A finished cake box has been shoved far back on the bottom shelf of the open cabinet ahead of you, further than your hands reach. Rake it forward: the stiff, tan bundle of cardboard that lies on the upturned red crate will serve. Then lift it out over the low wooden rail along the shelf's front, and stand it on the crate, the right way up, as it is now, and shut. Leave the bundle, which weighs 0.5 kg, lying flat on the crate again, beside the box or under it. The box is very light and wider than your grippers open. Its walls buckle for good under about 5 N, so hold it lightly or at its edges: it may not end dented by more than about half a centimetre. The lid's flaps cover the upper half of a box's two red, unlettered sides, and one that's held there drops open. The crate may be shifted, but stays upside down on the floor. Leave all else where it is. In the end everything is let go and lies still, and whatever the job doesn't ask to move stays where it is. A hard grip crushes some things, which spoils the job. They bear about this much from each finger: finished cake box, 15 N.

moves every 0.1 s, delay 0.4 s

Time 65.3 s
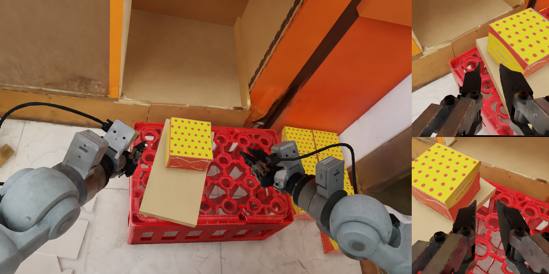C557 R566665342456557569585500553019e676616242 L507665341542557571586500449020e425595217

hold
hold
hold
hold
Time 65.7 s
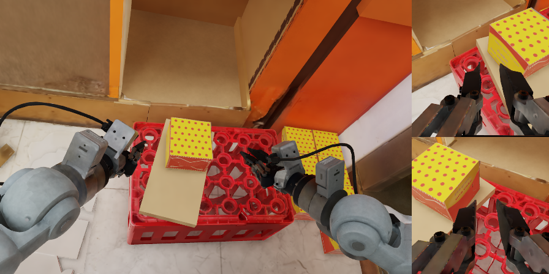C557 R566665342457557569585500553019e676616242 L507665341541557571586500449020e425595217

hold
hold
hold
hold
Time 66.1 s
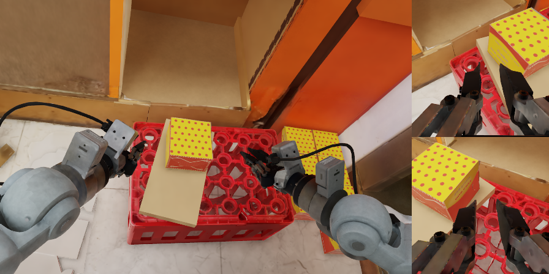C557 R566665342457557569585500553019e676616242 L507665341541557571586500449020e425595217

hold
